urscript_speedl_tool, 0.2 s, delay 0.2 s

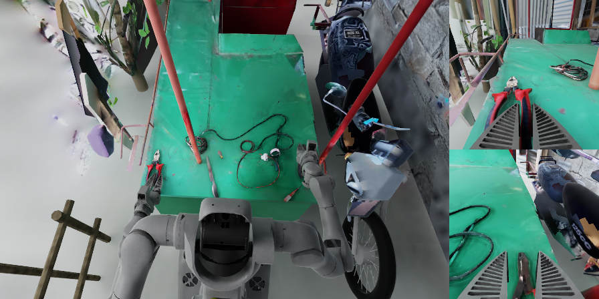R 431 1241 696, 19 62 76, 98 -8 -19, 51. L -330 1269 540, 12 36 93, 99 -1 -12, 20. Camera 1291, 0 88 48, 100 -1 0

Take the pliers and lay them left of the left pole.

speedl(in_tool([-0.002, 0.000, 0.002, 0.00, 0.00, 0.00]), a=5) # right
rq_move(145) # right
speedl(in_tool([0.000, 0.000, 0.000, 0.00, 0.00, 0.00]), a=5) # left
rq_move(255) # left
